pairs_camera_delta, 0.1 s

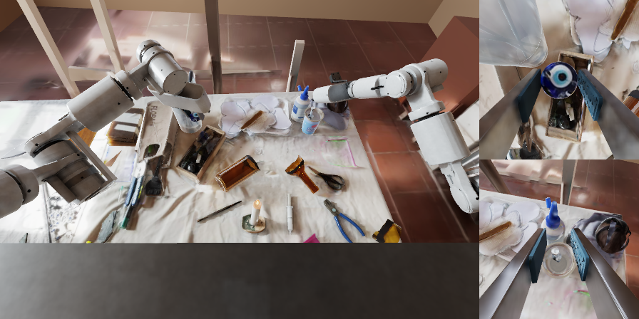R 285 -231 798, -18 -21 96, 97 -23 13, 27. L -154 -154 789, 11 22 97, 96 24 -16, 41. Base. Head 0 58. Camera 748, -1 -53 -85

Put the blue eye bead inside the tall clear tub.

R: position x=+0 y=-8 z=-11 rotation rx=+0.0 ry=-0.1 rz=+0.1 grip=-1 | L: position x=+0 y=-6 z=-11 rotation rx=-0.1 ry=-0.1 rz=+0.0 grip=-7 | base forward=+0 left=+0 turn_left=+0.0
